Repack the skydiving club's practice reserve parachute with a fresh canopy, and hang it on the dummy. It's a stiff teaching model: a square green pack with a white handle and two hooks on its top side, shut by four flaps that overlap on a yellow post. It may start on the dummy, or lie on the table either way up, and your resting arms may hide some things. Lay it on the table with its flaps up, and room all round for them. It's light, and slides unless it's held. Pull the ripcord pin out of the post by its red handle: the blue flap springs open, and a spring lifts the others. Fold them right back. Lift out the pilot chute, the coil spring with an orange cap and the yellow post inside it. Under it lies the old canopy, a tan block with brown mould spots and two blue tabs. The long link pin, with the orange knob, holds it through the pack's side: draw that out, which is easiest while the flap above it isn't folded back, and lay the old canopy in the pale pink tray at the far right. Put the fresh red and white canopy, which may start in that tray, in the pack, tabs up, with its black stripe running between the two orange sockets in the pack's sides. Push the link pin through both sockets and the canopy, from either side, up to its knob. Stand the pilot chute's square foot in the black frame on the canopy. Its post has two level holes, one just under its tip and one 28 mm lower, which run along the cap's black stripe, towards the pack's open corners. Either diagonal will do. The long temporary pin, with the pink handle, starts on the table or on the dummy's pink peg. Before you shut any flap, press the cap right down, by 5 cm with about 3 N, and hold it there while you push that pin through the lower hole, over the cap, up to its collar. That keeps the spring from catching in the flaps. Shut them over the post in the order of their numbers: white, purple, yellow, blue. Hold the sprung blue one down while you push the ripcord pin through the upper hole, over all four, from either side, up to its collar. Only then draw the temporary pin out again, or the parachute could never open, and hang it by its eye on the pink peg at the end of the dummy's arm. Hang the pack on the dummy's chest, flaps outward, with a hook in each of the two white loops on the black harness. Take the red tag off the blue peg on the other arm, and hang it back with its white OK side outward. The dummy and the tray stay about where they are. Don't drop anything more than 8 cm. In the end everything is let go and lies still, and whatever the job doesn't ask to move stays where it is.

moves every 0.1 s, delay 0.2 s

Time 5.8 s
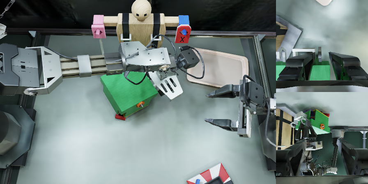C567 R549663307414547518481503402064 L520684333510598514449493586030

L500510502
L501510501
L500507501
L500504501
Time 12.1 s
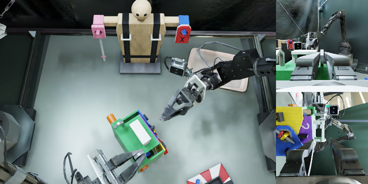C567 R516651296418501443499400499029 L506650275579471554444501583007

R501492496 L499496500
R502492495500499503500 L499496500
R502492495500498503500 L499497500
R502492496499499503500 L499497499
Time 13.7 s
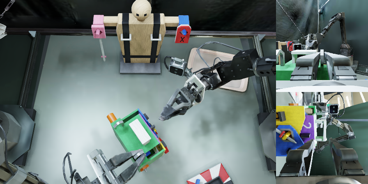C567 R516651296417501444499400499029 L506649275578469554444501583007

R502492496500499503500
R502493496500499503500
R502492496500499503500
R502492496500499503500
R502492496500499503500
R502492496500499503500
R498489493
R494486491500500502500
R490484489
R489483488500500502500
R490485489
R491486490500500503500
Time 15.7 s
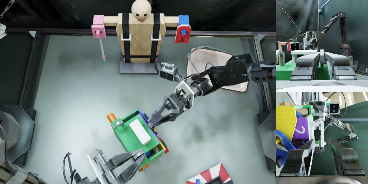C567 R508650291417503445497400499029 L506649275578469554444500583007

R500491496500499503500
R501492497500499503500
R501492497500499503500
R501491496500499503500
R501491496500499503500
R501491496500499503500
R502491496500498504500
R502491496500498504500
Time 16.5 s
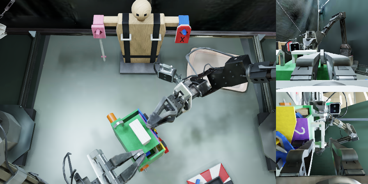C567 R507650291416504445496400499029 L506649275578469554444500583007

R501492497500499503500
R501493498
R501493497
R501493497
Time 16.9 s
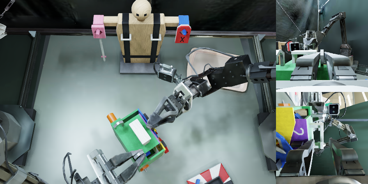C567 R507649290417502445497400500029 L506649275578469554444500583007

R501493498
R501494498
R501493498
R501493498
R501494498
R501494498
R501494498
R501494498
R501494498
R501494498
R501496499
R500498499
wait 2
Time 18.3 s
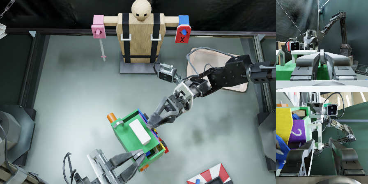C567 R507648290417501444499400499029 L506649275578469554444500583007

R500499500500500501490
R500499500500500500490
R500499500500500500495
hold
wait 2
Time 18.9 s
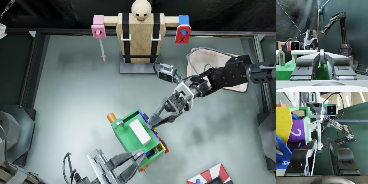C567 R507648290417501444499400499019 L506649275578469554444500583007

R496500497
R493500495
R494500495
R493502497
R493503497
R492504496
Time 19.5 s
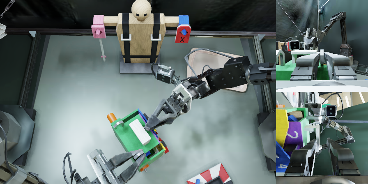C567 R506647288417500444500400499019 L506649275578469554444500583007

R491505494
R490505494 L501501502
R490504493 L502501502
R492503494 L502501503
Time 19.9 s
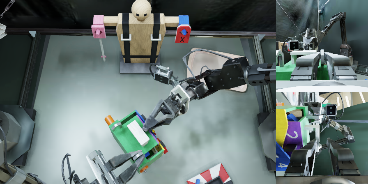C567 R504647288417501444500400499019 L505649274578468554444500583007

R495503494 L502502503
R496503495 L502501504
R497502495 L502501504
R497503494 L502502504
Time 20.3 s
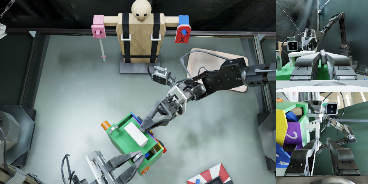C567 R503647288416501445500400499019 L505649274578468553444500583008

R497502495 L502502504
R497502494 L502501503
R497502494 L502501504
R497502494 L502501504
R497502495 L502501504
R497502495 L502501504
R497502495 L502501504
R497502494 L502502504
R497502495 L502502504
R497502495 L502501504
R497502494 L502501504
R497502495 L502502504
R497502495 L502501504
R497502494 L502501504
R497502495 L502501504
R497502495 L502501504
R498503495 L502502504
R498503494 L502502504
R497502494 L502501504
R498503495 L502502504
R497502495 L502501504
R497502495 L502502504
R497503495 L502502504
R497503495 L502501504
R498503495 L502501504
R498503495 L502501504
R498503495 L502501504
R497502495 L502501504
R498503495 L502502504
R497503495 L502501504
R498503495 L502502504
R498503495 L502501504
R498503494 L502501504
R498503495 L502501504
R498503495 L502501504
R497503495 L502501504
R497503495 L502502504
R498502495499499500481 L502502504
R498502495499499500481 L502502504
R498503494499498500493 L502502505
R498503497 L501501504
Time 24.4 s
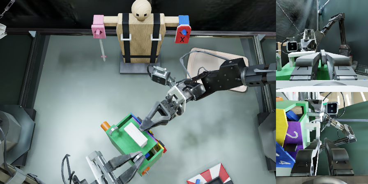C567 R502647287416501445500400499004 L505649274579468553444500583008

R499504500 L501501502
R499505501 L501502502
R500505500 L501501502
R500505500 L500501502
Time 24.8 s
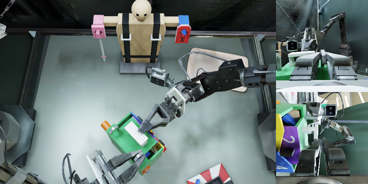C567 R502647286417500444501400500000 L506649275578468553444500583008

R500505500 L501501502
R500505500 L501501502
R500505500 L500501502
R499506500
R500505500
R500504500
R500505500
R500505501
R500505500
R500505501
R500505501
R500503500
R500503500
R499503501
R499503501
R499503501
R499503501
R500503500
R500503500
R500503501
R500503501
R500502500
R500502501
R505502504
R510502507
R509502506
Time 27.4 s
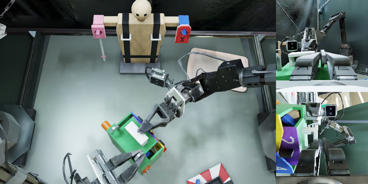C567 R502647286417499444501400500000 L506650275579469553444500583008

R511501506 L500500498
R512500506 L499499496
R512499507 L499499496
R509498506 L499500496
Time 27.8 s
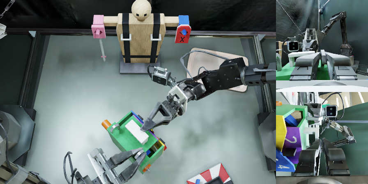C567 R504648288418500443500400500000 L506650276578469554443500582008

R508495506 L500500496
R509495506 L500501496
R509494507 L500500496
R510494508 L499500496
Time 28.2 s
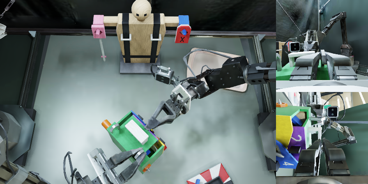C567 R506649289418501443499400499000 L506649276578468554443500582008

R507494507 L500501496
R505495504 L500501496
R504496503 L499500496
R503496502 L499500496
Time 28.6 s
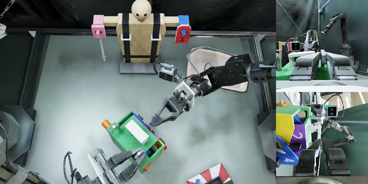C567 R508648290418501443500400499000 L506649276578468554443500582008

R503496503 L500500496
R503495503 L500500496
R503495503 L500500496
R503495502 L500501496
R503496502 L500500496
R503496503 L500500497
R502495503 L500500498
R503496503 L500501498
R503496503 L499501498
R502495503 L500500498
R502495503
R503496503
R503495502
R503496503
R503496503
R502495503
R502496503
R501498502
hold
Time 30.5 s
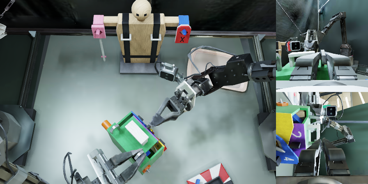C567 R509648290418501443500400499000 L506650275578469554444500583008

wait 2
R501498501
R499501499502498496528
R497502499504496492528
R494502499506495491519
R493501500508494492500
R493501499508493491500
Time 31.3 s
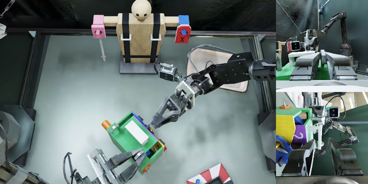C567 R509649290420507441492400498026 L506650275578469554444500583008

R493501498508493491500
R492500498508493492500
R492501497508493492500
R493500497506495495500
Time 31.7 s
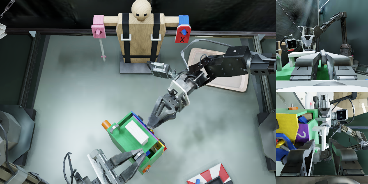C567 R508650290426522436480403490027 L506650275578469554444500583008

R495500497504497498500
R496501497
R496500497
R496500497
